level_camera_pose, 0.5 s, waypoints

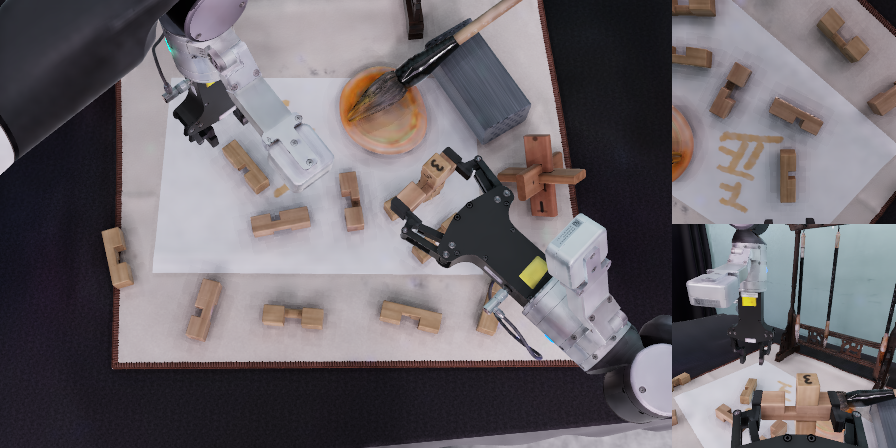R 70 718 268, -71 -1 71, 71 0 71, 61. L -134 779 364, -3 100 -1, -77 -3 -64, 32. Camera 860, -2 95 31, 100 2 0
R517679317429499571571500571061 L467695341497600499423497436032

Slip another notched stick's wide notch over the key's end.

R518680317430499571571500570019 L466699341496600499422497437032
